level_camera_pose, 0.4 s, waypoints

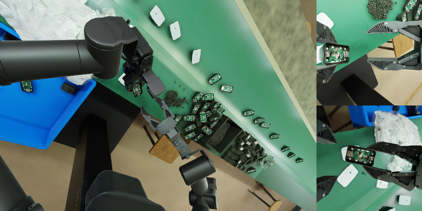R 186 608 -249, -37 70 61, 86 0 51, 62. L 129 606 -173, 12 75 -65, -92 -16 -36, 41. Camera 714, 32 86 -39, 94 -35 0
R546652188463570561586500551062 L532652207512575435408484464041

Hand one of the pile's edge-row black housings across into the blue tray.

R559649177487574566598501519056 L497657191539577450424496435000
